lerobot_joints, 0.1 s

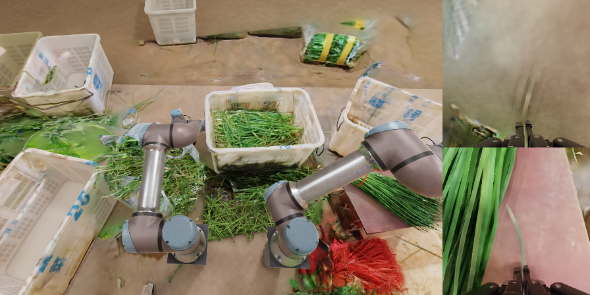R joints 19 -39 75 -125 -90 22, 364 -874 337, 0 0 -100, 100 -5 0, 3. L joints 93 -4 50 -114 -105 147, 693 305 41, -35 -28 -89, 63 -78 0, 4. Camera -174 49 1438, 54 3 -84, 3 -100 -1
{"right_j1.pos": 18.5, "right_j2.pos": -39.5, "right_j3.pos": 75.1, "right_j4.pos": -125.2, "right_j5.pos": -89.6, "right_j6.pos": 22.1, "right_grip.pos": 4, "left_j1.pos": 92.6, "left_j2.pos": -4.5, "left_j3.pos": 49.7, "left_j4.pos": -113.7, "left_j5.pos": -105.1, "left_j6.pos": 147.2, "left_grip.pos": 5}

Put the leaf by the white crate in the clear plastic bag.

{"right_j1.pos": 18.5, "right_j2.pos": -39.5, "right_j3.pos": 75.1, "right_j4.pos": -125.2, "right_j5.pos": -89.6, "right_j6.pos": 22.1, "right_grip.pos": 3, "left_j1.pos": 93.4, "left_j2.pos": -5.1, "left_j3.pos": 47.9, "left_j4.pos": -111.0, "left_j5.pos": -104.8, "left_j6.pos": 148.0, "left_grip.pos": 3}
